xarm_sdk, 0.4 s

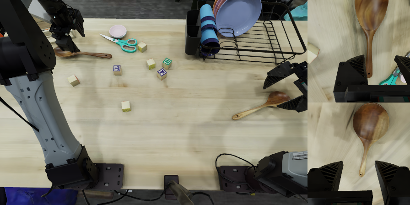R 262 -360 69, 1 20 -98, -89 -45 -10, 68. L 490 369 76, 16 5 -99, 98 -14 15, 67. Camera 20 56 526, 41 1 -91, 2 -100 0
right.set_servo_cartesian([261.7, -359.8, 69.3, -174.0, 10.0, -62.1])
right.set_gripper_position(620)
left.set_servo_cartesian([489.9, 369.2, 75.5, 171.2, -4.0, 82.4])
left.set_gripper_position(610)

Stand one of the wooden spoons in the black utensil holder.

right.set_servo_cartesian([251.7, -361.8, 65.6, -179.2, 19.0, -67.3])
right.set_gripper_position(609)
left.set_servo_cartesian([479.2, 369.8, 65.0, 177.2, 0.5, 84.8])
left.set_gripper_position(601)
